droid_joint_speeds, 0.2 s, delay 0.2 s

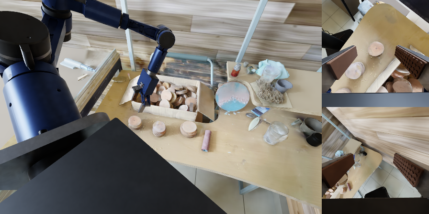R joints 85 -60 -144 85 122 47, 325 -510 480, 77 -1 -64, -35 -85 -40, 75. L joints 14 25 -94 73 -93 -19, 282 443 160, -45 15 -88, 33 95 0, 74. Torso joints 149. Base. Head 42 50. Camera 8 42 720, 48 43 -77, 67 -74 0

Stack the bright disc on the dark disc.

[0.00, 0.00, 0.00, 0.00, 0.00, 0.00, 0.00, 0.00, 0.00, 0.00, 0.00, 0.00, 0.00, 0.00, 0.000, 0.000, 0.000, 0.00, 0.00, 0.00]
